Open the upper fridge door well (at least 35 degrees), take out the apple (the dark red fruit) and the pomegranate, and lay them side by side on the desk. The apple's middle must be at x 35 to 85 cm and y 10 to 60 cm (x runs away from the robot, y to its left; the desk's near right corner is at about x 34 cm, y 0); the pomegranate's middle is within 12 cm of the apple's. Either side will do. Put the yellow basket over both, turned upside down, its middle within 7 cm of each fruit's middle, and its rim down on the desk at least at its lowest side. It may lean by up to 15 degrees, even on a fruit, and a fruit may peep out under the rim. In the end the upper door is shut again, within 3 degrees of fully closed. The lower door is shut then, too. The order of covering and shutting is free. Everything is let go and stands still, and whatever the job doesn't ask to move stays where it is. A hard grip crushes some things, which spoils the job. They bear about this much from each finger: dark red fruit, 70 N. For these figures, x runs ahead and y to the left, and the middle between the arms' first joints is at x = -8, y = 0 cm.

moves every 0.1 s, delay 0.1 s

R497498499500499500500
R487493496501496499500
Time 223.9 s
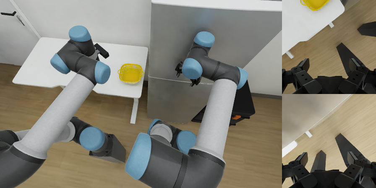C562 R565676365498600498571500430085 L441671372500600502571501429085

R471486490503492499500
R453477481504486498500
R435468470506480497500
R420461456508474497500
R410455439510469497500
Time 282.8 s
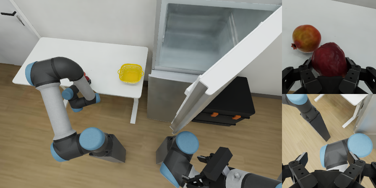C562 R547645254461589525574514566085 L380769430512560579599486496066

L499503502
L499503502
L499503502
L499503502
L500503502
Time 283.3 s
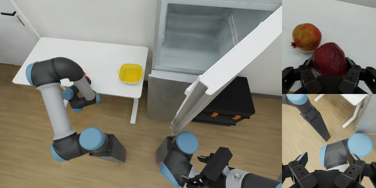C562 R547645254461589525574514566085 L380770430512560579599486496066

L500503501
L500503501
L500503501
L500503501
L500503502
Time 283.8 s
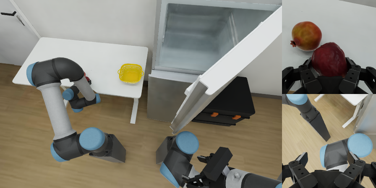C562 R547645254461589525574514566085 L380771430512560579599486496066

L500503502
L500503502
L500502502500500500519
L500500500500500500519
L500500500500500500519
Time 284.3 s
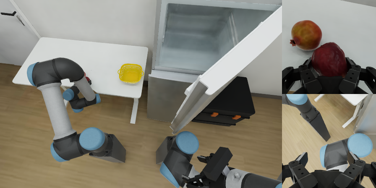C562 R547645254461589525574514566085 L380772431512560579599486496066

L500500500500500500519
L500500500500500500518
hold
hold
hold
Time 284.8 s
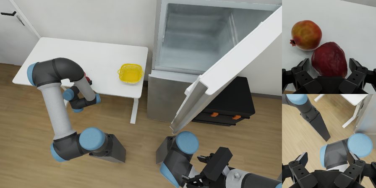C562 R547645254461589525574514566085 L380772430512560579599486496085

L495479489
L490458479
L486439468492501502500
L483425462484501505500
L486439468485501505500
L487441468480501507500
L488443469476502508500
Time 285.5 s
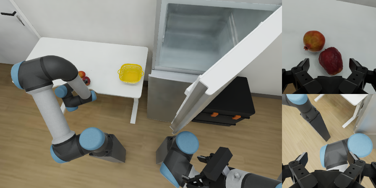C562 R547645254461589525574514566085 L376756422511567573599488496085

L491456476480501506500
L494468482486501504500
L497480489492501503500
L499489494496501501500
L500494498
